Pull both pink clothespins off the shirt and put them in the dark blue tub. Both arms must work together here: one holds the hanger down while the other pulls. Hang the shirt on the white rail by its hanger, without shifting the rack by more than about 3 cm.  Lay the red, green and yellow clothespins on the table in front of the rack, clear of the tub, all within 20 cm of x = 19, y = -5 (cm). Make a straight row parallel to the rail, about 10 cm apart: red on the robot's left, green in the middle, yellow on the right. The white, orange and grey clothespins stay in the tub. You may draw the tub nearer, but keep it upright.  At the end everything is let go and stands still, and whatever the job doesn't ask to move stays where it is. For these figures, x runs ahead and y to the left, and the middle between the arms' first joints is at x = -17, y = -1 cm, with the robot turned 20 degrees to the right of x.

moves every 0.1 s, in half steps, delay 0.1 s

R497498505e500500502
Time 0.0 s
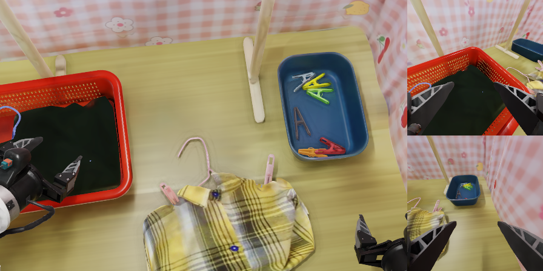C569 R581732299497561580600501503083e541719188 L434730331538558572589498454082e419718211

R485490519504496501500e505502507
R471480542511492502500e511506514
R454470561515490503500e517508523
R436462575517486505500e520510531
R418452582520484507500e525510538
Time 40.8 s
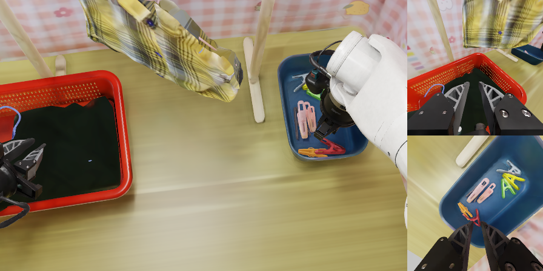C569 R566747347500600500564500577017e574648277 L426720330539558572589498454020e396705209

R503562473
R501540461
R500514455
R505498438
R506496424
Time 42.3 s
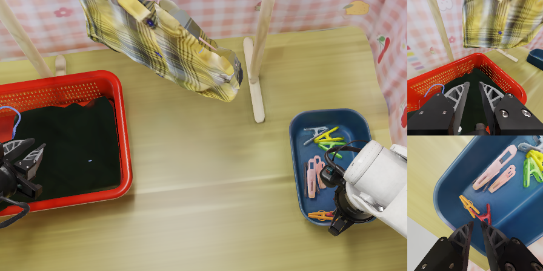C569 R571756305500600500564500576017e597643251 L426720330539558572589498454020e396705209

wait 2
R498502525500490500500
R497504549500480500500
R501518551500480498500
R503534538500486498500
R503546516498494498500
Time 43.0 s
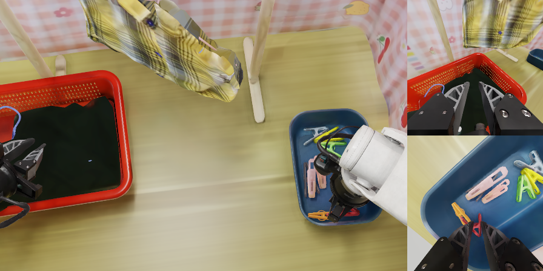C569 R570758313499600500555500584017e593643258 L426720330539558572589498454020e396705209

R503548504
R502530498
R500510500
hold
hold
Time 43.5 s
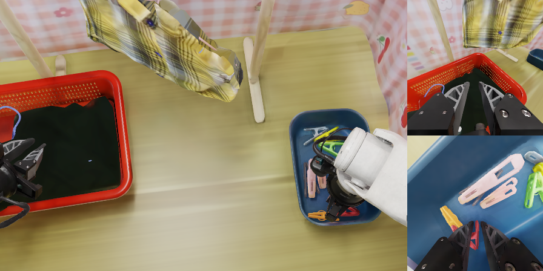C569 R570765314500600499553500584017e591647262 L426720330539558572589498454020e396705209

hold
hold
R500500500500500502482
R500500500500500500482
R502500500500500500493
R502500498500500500495
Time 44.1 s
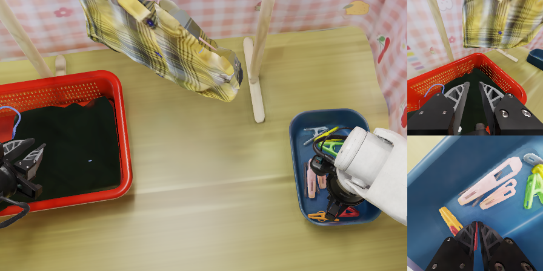C569 R570765315500600500553501584006e591647262 L426720330539558572589498454020e396705209

R500500498500500500495
R500500498500500500495
R500480498
R500458498
R492418501
R484388499
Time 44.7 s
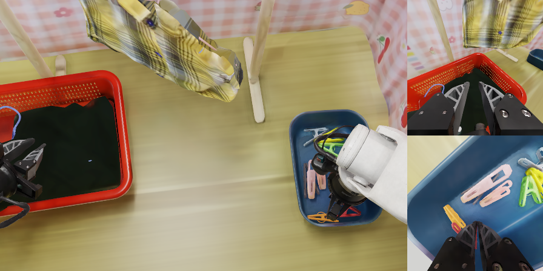C569 R570759313500600499554501584003e591644261 L426720330539558572589498454020e396705209

R436412494504494499500
R395452481504488499500
R366484468500484502497
R364498468500486502497e458492548
R361506465498486502497e446494559
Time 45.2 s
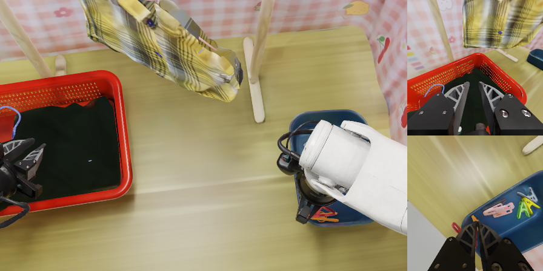C569 R549745309500600500549500587003e589637261 L426720330539558572589498454020e396705209

R368504465500484500497
R368504467500486500497
R365506464498486500497
R364506466500486502497e408502564
R364506466500486502497e391490559
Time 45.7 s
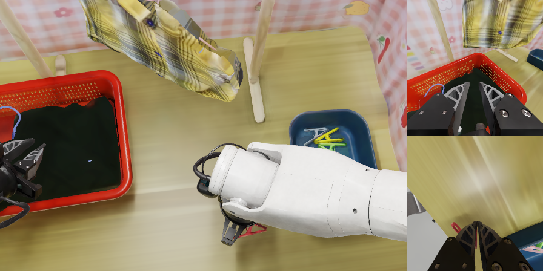C569 R515747301500600499539501592003e574640275 L426720330539558572589498454020e396705209

R371504471502486498497
R369504471502486500497
R366504470500486502497
R364504470500488502497e367492518
R369520471500488502497e361498509
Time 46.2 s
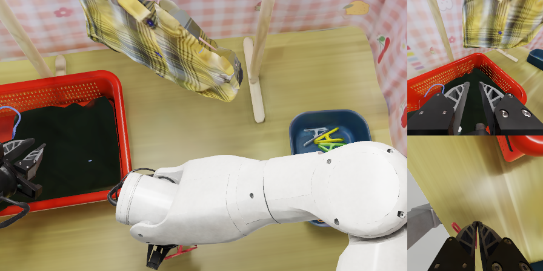C569 R482748292500600499528501596003e546641286 L426720330539558572589498454020e396705209

R380534477502488500497
R430560486
R473578495
R500568502
R499548496
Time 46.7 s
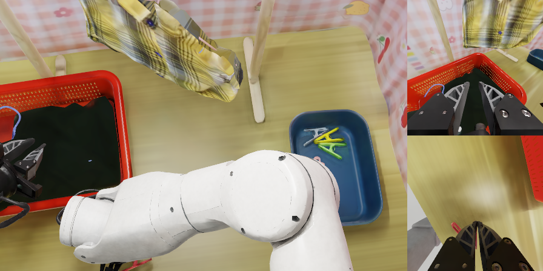C569 R463761288500600500522500598003e524648287 L426720330539558572589498454020e396705209

R498522500
R498506500
hold
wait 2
R498500500502500500515
R498498500502500500515
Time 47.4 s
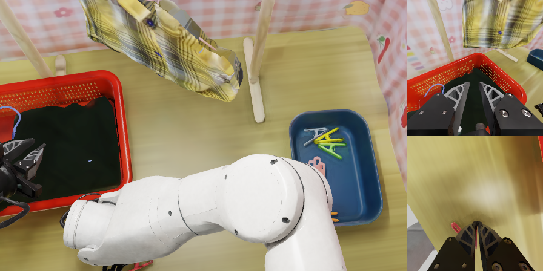C569 R463765288500600500522500597004e523651287 L426720330539558572589498454020e396705209

R498476498500500500512
R500454500
R521420514
R541396523
R579422544502508500500e571414489
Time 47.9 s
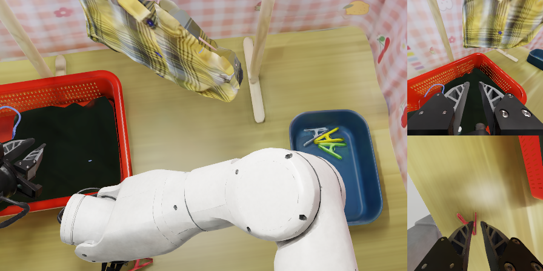C569 R465754288500600499522501597017e528644287 L426720330539558572589498454020e396705209

R610460555502512500500e583432485
R634486565502512498500
R631492561500512500500
R629496560500512500500e575466474
R629496560502512500500e558460471
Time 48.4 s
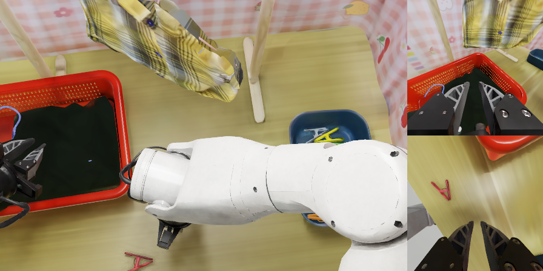C569 R493746302499600499530501595017e549632283 L426720330539558572589498454020e396705209

R634494563504512497500
R634494563502514498500
R632494563500514498500
R632494565502514498500
R632494565502514500500
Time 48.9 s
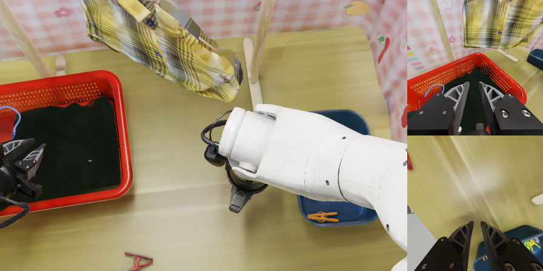C569 R525745317499600499539501592017e563626277 L426720330539558572589498454020e396705209

R630494564502514500500
R632494565502514498500
R632494563502514498500
R629500562502514500500
R627506560502514500500
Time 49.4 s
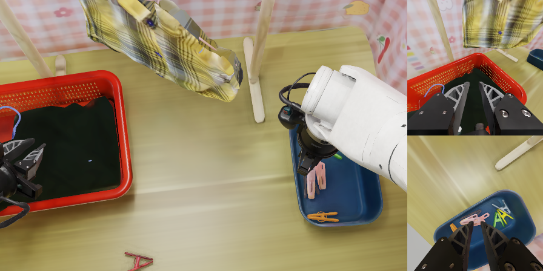C569 R557743332499600499549501587017e570629275 L426720330539558572589498454020e396705209

R587526541502510498500
R547542522
R511532504
R504512501
hold
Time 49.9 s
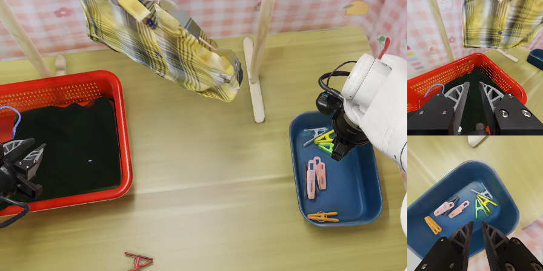C569 R572749339500600499553501585017e571638277 L426720330539558572589498454020e396705209

hold
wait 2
R500522500
R500546498500498500500
R499564492
R499566494500498500500
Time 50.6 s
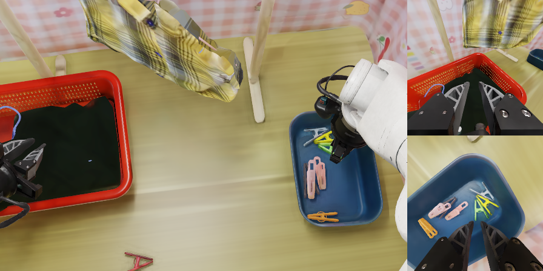C569 R572754339500600500552500585017e570641278 L426720330539558572589498454020e396705209

R497558496
R496548499
R498526500
R498508500
hold
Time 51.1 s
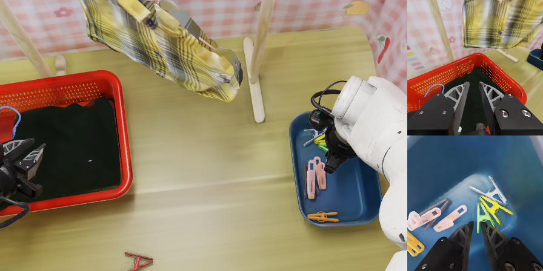C569 R572765338500600500552500586017e569649280 L426720330539558572589498454020e396705209

hold
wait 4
R500498502500500500483
R500500500500500500483
R500500500500500500493
hold
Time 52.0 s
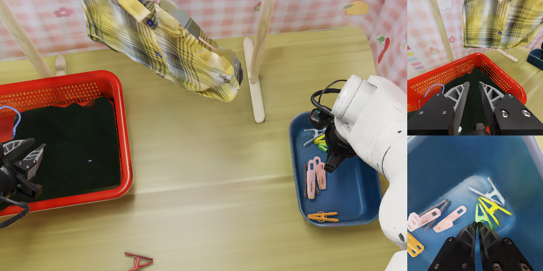C569 R572765339500600500552500586003e569649280 L426720330539558572589498454020e396705209

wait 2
R500480498
R500458498
R497418496
R490392490
R451414466500492500497
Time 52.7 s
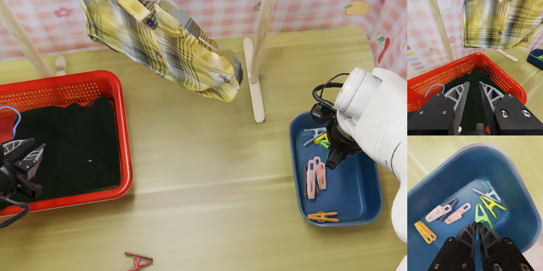C569 R570754338500600499552501585003e571641278 L426720330539558572589498454020e396705209

R416452440500484500497
R392486420498482502497e513458473
R392498420500484502497e512476479
R387506417498484502497
R387504417498484500497
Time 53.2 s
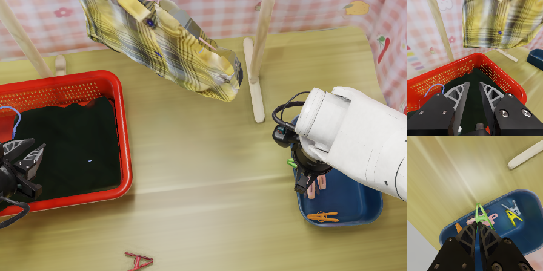C569 R549746322500600500542500591003e572628272 L426720330539558572589498454020e396705209

R387504419500482500497
R387506419498482500497
R389508417498482500497
R389508415498482500497
R389508415498484502497
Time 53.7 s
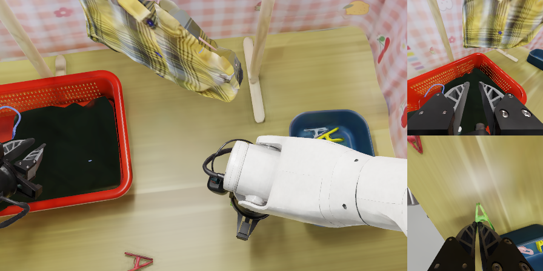C569 R521747303500600500529500596003e566627275 L426720330539558572589498454020e396705209

R389508417498484502497
R396524420498482500497e411514537
R400540423498482500497e393522540
R443564454500490498497
R480578481
